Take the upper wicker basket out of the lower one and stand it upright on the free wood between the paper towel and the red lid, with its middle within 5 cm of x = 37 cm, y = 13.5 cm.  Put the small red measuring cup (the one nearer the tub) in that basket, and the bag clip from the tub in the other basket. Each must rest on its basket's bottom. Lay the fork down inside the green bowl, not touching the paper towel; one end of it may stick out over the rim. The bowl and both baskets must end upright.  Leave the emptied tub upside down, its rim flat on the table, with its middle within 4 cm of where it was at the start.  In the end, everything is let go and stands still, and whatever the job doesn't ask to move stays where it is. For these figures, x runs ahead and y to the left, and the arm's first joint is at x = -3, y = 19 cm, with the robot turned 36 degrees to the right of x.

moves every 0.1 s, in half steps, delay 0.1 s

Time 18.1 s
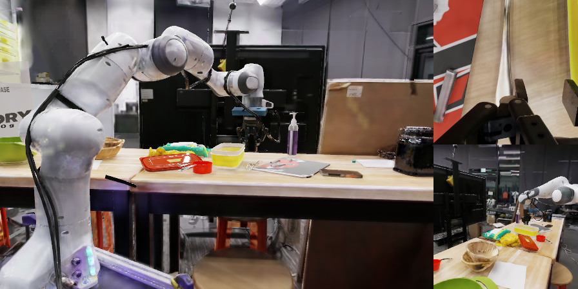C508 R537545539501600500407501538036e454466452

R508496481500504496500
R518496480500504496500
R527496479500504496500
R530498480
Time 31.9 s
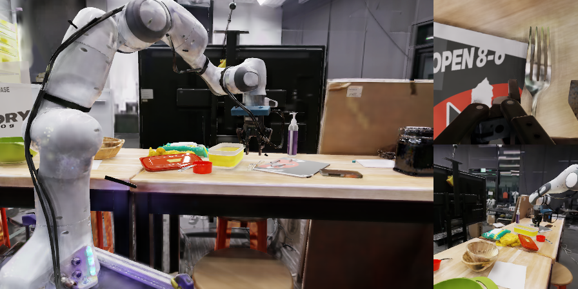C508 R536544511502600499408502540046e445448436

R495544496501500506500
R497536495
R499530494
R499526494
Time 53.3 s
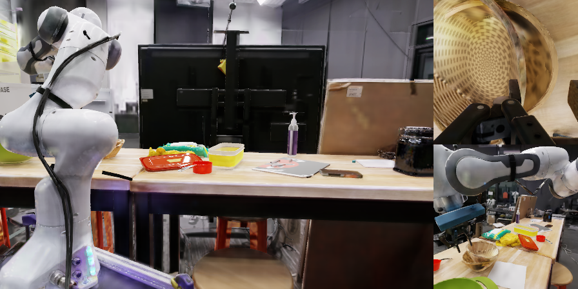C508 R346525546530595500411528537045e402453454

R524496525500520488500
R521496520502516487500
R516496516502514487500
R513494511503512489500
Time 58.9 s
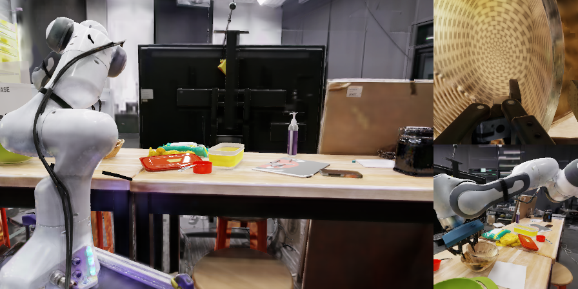C508 R358541553536593498416533542045e404457459

hold
hold
hold
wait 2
R502500496500500500460
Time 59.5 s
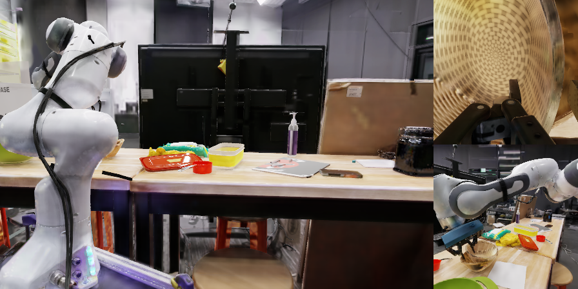C508 R357541553535594498415533542045e404458460

R502500496500500500460
R502500496500500500460
R502500496500500500468
R503500498500500500477
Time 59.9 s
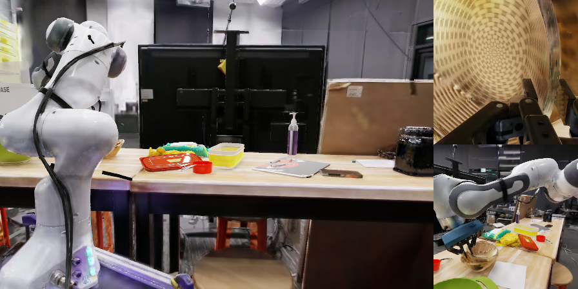C508 R357541553535594498415533542017e404458460

R503498498500500500487
R503500498500500500495
R503500498500500500495
R503500498500500500495
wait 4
R506452494
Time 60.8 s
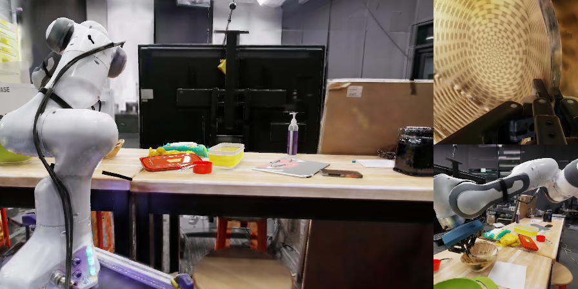C508 R357541553535594498415533542005e404457459

R508406490
R514372485501498497495
R518350480501496497496
R526372466502490496496
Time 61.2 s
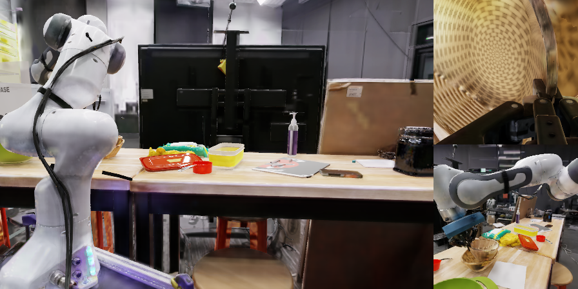C508 R358531552535594498415533542004e404454456

R535402453502484496496
R548444436501478495496
R561474424502474492496
R567492418505470490496
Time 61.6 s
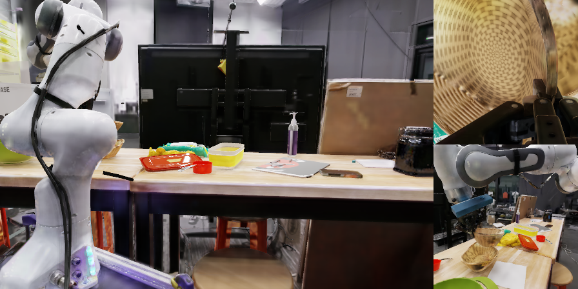C508 R361517546534594500412532535004e405447446

R571500413507470489496
R576498408509468488496
R577496407512468488496
R578492409512468488496
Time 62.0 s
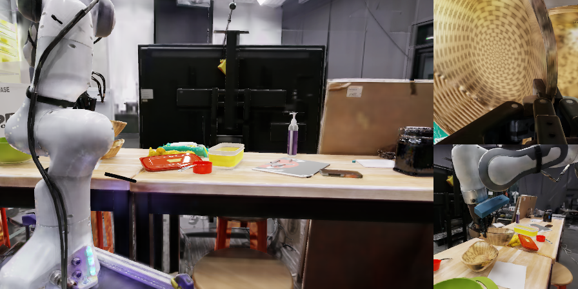C508 R369518535535594505408533521004e405438428

R581490410513468487496
R580488412513468487496
R577486414513468487496
R567492418513468490496
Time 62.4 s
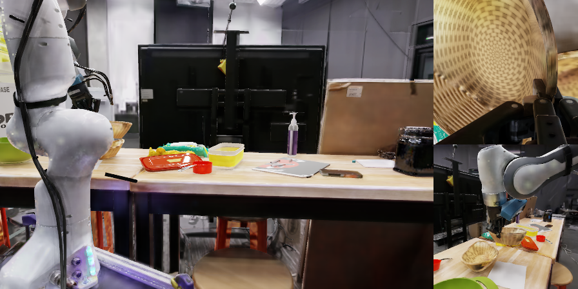C508 R379518522536593512407535507004e398434404

R558500421513468490496
R548514429512472493496
R541524436510476494496
R534538444509480495496
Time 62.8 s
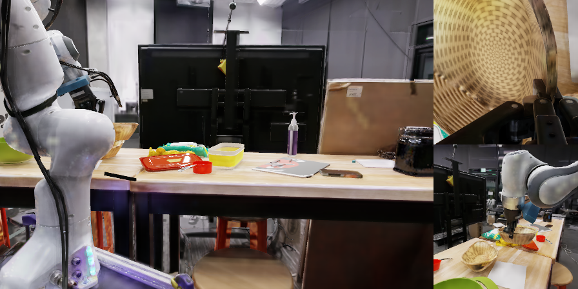C508 R388520511537591519408538497004e395436385

R528548453507482496496
R520562463506486499496
R513566471506488499496
R506550483504490500496
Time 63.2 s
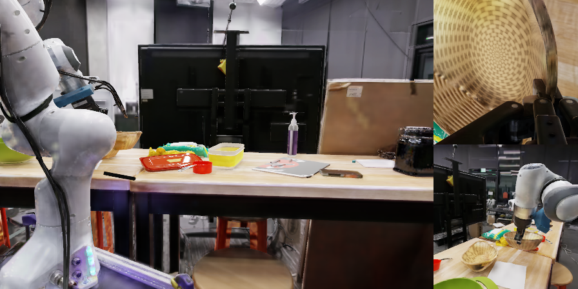C508 R394529504537590522409540492004e394438376

R500542488504492500496
R495534496504494500496
R492532498506494499496
R489526502506494499496
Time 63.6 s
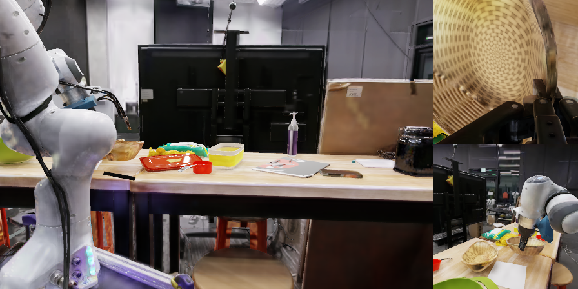C508 R396538500537590522409539491004e394439375

R486522504506496499496
R485518507506496499496
R485516509506498499496
R484516512
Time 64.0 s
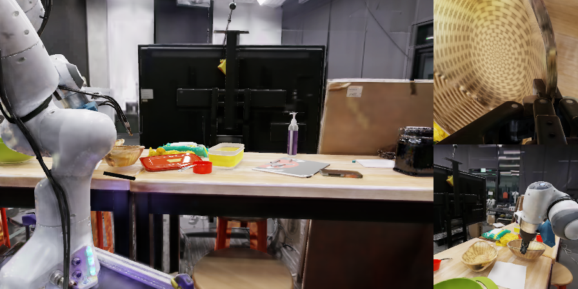C508 R397542499536590523409539490004e394439375

R484516512
R485516514
R486510515
R488508514
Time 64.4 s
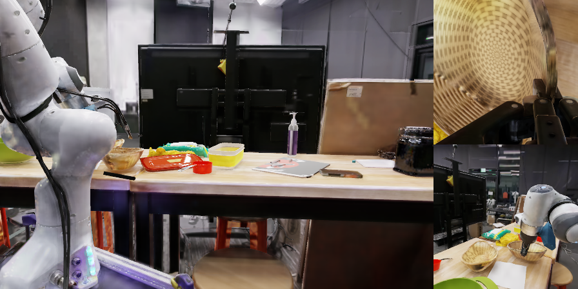C508 R396544499536590524408539491004e394439375

R488508514
R488510514
R488510514
R488510514
R491508512501496497526
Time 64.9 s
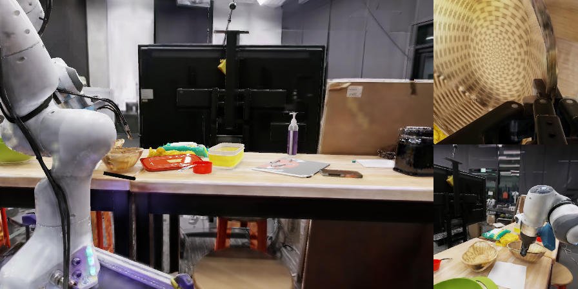C508 R396545499536590524408539491004e394439376

R493506511501498497526
R495504510501498497523
R496498509502500499514
R498492508502500499505
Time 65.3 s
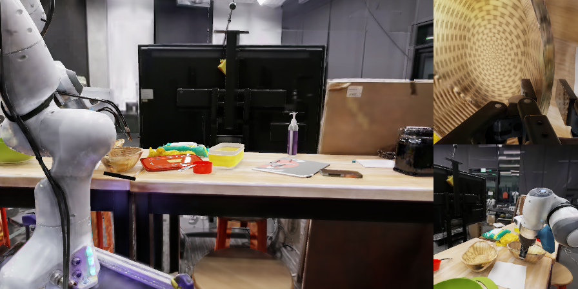C508 R395547500537590525409540490027e394438378

R499488505
R499488505
R501492502
R502494499
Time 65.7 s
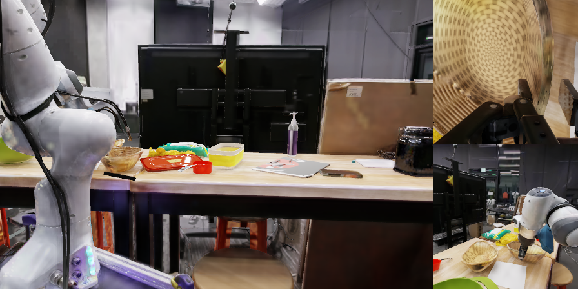C508 R395546501536590526409540490029e394438378

R502498496
R502498496
R502498496
R502498496
R502498496
R502498496
R502498496
hold
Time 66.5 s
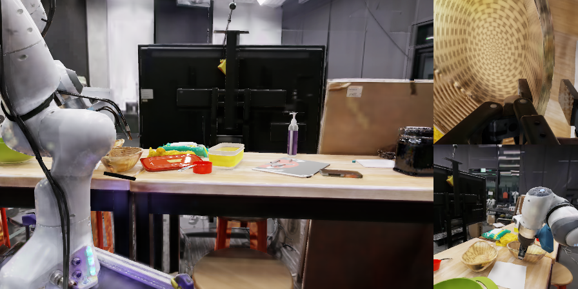C508 R395546501537590525409540490029e394438378

hold
hold
hold
hold
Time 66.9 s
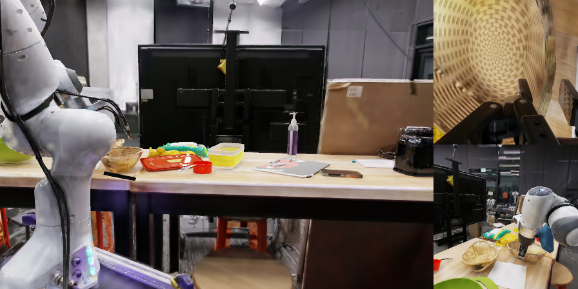C508 R395545501537589525409540490029e394438377

hold
R487464489
R475426478
R489410478499502505500
R508408479497502511500
R539430484493500516500
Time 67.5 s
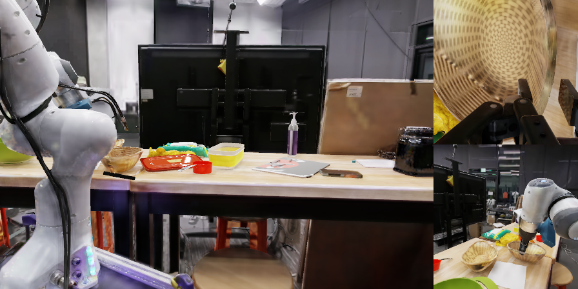C508 R394537499539589525410542493029e394440373

R560450487492500519500
R570472493491502520500
R573484494489502521500
R576496494489502521500
